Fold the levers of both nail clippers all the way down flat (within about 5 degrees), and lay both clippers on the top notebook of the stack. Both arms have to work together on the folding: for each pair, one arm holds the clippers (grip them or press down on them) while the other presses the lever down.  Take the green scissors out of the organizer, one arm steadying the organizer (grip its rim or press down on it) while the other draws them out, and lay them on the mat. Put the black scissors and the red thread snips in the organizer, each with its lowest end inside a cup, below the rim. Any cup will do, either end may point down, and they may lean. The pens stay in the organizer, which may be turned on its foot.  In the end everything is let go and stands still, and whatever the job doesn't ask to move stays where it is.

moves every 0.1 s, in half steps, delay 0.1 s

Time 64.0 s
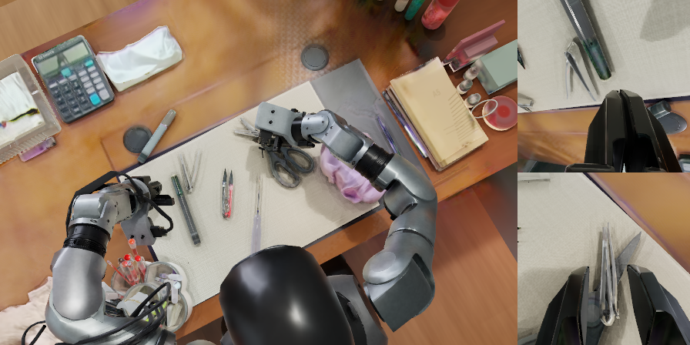C579 R496730317428568514521501598026e560687279 L450723288519593532402520499000e440654238

R504518495499500497475
R504512495499500497474
R505510494499500497487
R505510494499500497489
R504510495499500497489
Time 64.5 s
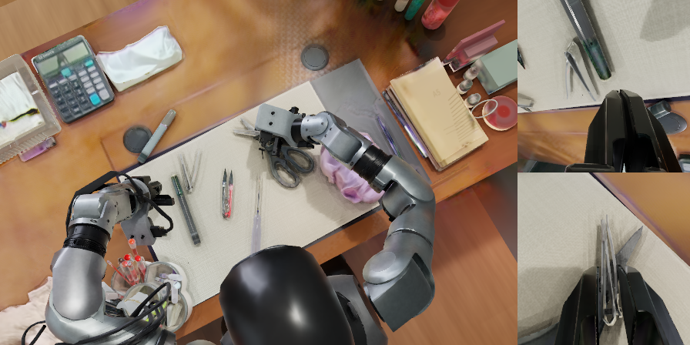C579 R496732317428568515521501598012e559688278 L450723288519593532402520499000e440654238

R505510494498498499489
R505498494
R506484496
R504474495
R500462500
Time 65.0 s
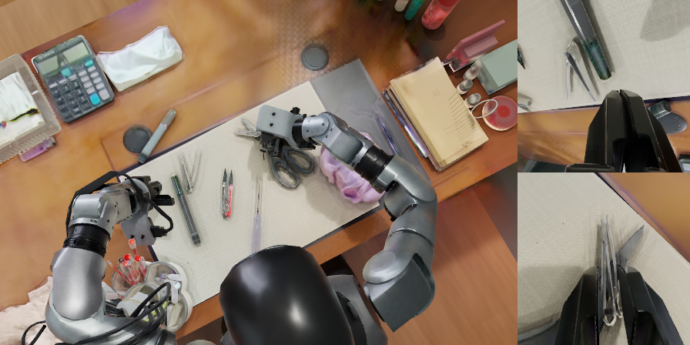C579 R497732316429569514521501598012e560687278 L450723288519593532402520499000e440654238

R494454504
R493452506
R490452507
R492464507
R494476508
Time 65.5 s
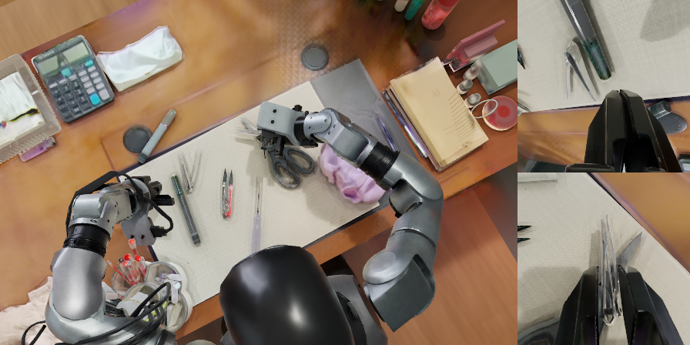C579 R497727315430570513520502598012e562685279 L450723288519593532402520499000e440654238

R494482508
R494482508
R494482508
R494482508
R495488506
R497492503
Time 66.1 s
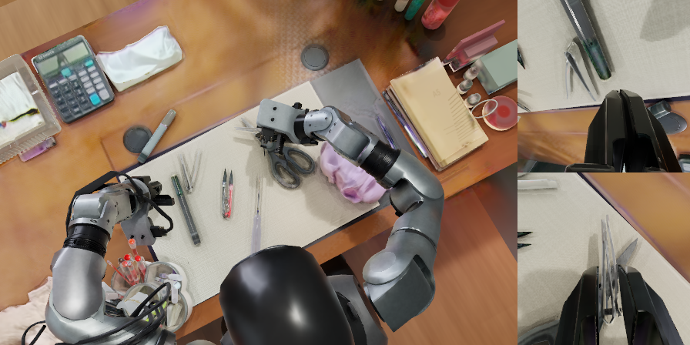C579 R497724316429569514521501598012e562684280 L450723288519593532402520499000e440654238

R497496501
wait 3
R500496504500504500490e500500500
R504490520503514503490e501504498
R512482541507526510490e503508493
R525476562509542515490e506514487
